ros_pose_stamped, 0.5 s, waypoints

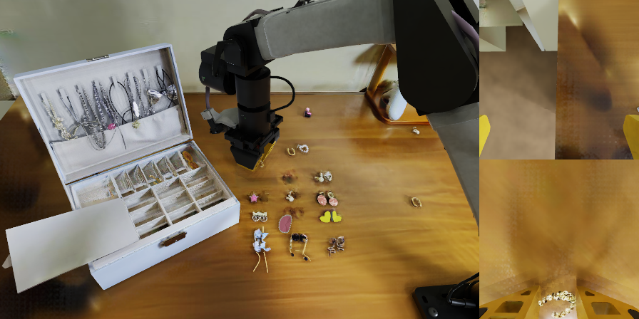R 301 -104 13, -8 -9 -99, 76 -65 0, 23. L 270 445 304, 46 -1 -89, 0 -100 1, 94. Camera -119 -15 453, 69 -10 -71, -9 -99 4
right_pose: {position: {x: 0.3014, y: -0.1043, z: 0.0126}, orientation: {x: 0.906, y: 0.419, z: -0.054, w: 0.025}}
right_gripper: {position: 0.0235}
left_pose: {position: {x: 0.2703, y: 0.4448, z: 0.3038}, orientation: {x: 0.972, y: 0.002, z: 0.237, w: 0.006}}
left_gripper: {position: 0.0940}

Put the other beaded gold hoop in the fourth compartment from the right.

right_pose: {position: {x: 0.2961, y: -0.0850, z: 0.0558}, orientation: {x: 0.885, y: 0.462, z: -0.001, w: -0.061}}
right_gripper: {position: 0.0000}
left_pose: {position: {x: 0.2703, y: 0.4449, z: 0.3042}, orientation: {x: 0.971, y: 0.002, z: 0.238, w: 0.006}}
